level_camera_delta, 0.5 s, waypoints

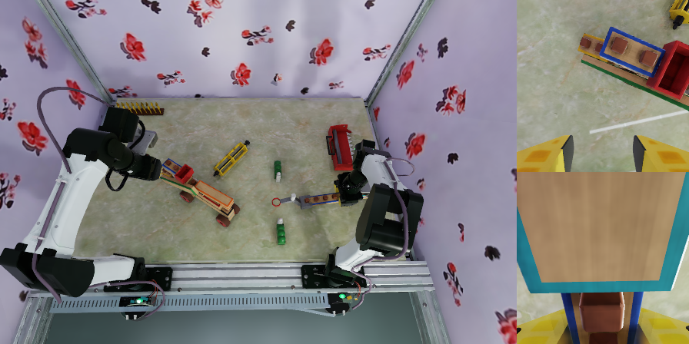R 302 859 377, -11 99 -3, 16 -1 -99, 31. L -301 683 377, 7 96 29, 98 -1 -19, 40. Camera 912, 2 88 48, 100 -2 0

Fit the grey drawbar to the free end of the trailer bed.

R500512498499500500469 L499500500501500500499
